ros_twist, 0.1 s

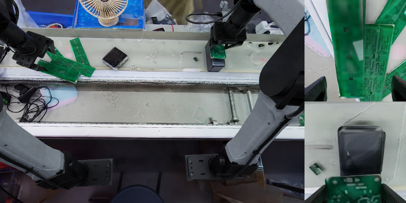R 432 -281 196, 9 -1 -100, -6 -100 0, 57. L 388 358 188, 12 -1 -99, 93 -36 11, 68. Camera 57 5 682, 31 -4 -95, -4 -100 3

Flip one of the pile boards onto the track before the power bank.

right_twist: {linear: {x: 0.001, y: 0.003, z: 0.002}, angular: {x: 0.00, y: 0.00, z: 0.00}}
right_gripper: {position: 0.053}
left_twist: {linear: {x: -0.002, y: 0.000, z: 0.007}, angular: {x: 0.03, y: -0.03, z: -0.02}}
left_gripper: {position: 0.068}
